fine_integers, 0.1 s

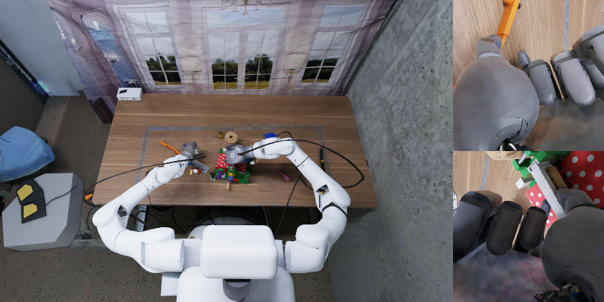R 514 -12 121, 50 -6 -86, -21 -98 -5, 12, tips -60 -149 230, -58 -168 230, -26 -135 139, -12 -143 129, 5 -151 122. L 571 240 43, 40 58 -71, 83 -56 1, 29, tips -69 149 218, -69 188 218, -32 147 125, -13 153 117, 9 153 118. Camera -107 31 1335, 48 0 -88, 1 -100 1
51394,-1212,12086,30081,-3350,8210,1228,-6028,-14944,23013,-5804,-16782,22961,-2596,-13485,13879,-1174,-14350,12878,541,-15088,12244,57143,23955,4340,-23059,-12305,-9597,2940,-6895,14901,21823,-6893,18812,21840,-3157,14683,12491,-1300,15333,11692,873,15271,11842

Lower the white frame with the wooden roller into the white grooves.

51375,-1312,11682,30075,-3344,8159,0,-6054,-14909,23030,-5801,-16775,22957,-2596,-13485,13878,-1179,-14360,12867,541,-15088,12244,57163,23959,4368,-23057,-12310,-9602,2842,-6903,14893,21826,-6898,18825,21842,-3159,14688,12482,-1300,15334,11692,873,15271,11842
